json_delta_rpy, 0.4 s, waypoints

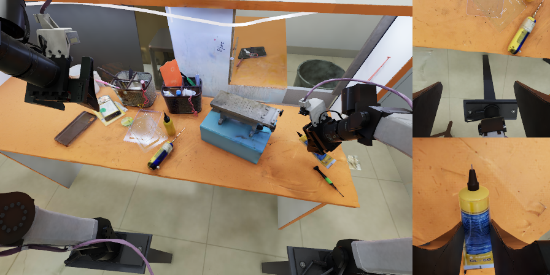R 335 -296 76, 43 27 -86, 66 -75 9, 30. L 275 355 302, 47 0 -88, 0 -100 0, 87. Camera -21 8 624, 56 8 -83, 8 -100 -4

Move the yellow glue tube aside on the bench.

{"right": {"position": {"x": -74.6, "y": 54.0, "z": -13.8}, "rotation": {"roll": -0.9, "pitch": -5.5, "yaw": 31.7}, "grip": 0.22}, "left": {"position": {"x": 0.1, "y": 0.0, "z": 0.1}}}
